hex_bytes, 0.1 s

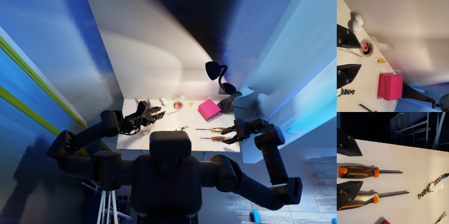R 338 1119 416, -61 80 1, 2 0 100, 46. L -44 1008 543, 66 50 57, 65 0 -76, 29. Camera 1173, 0 88 47, 100 0 0

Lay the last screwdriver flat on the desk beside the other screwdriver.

85180975C7FD7F27F78E2800800800800800800B75
